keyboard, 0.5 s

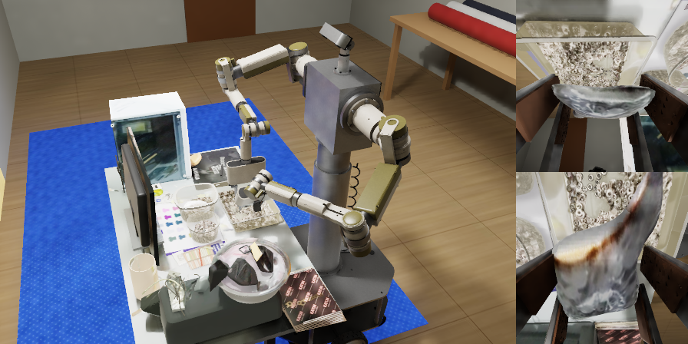R -44 1167 1527, 0 100 -3, 95 1 32, 75. L -31 1169 1484, -19 82 54, -94 0 -34, 75. Camera 1308, 0 56 83, 100 0 0

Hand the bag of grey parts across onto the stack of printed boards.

R> s1 z9 L> r1 x9
